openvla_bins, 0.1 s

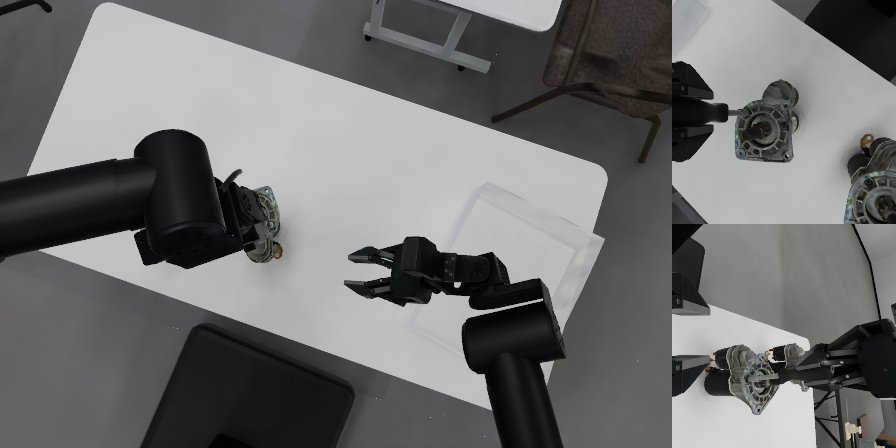R 32 77 867, -86 0 51, 16 -95 27, 35. L -129 -3 862, 12 3 99, -34 -94 7, 23. Camera 1156, 0 -10 -99

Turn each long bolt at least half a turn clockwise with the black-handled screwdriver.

128 128 128 128 128 128 84 128 127 128 128 128 143 0
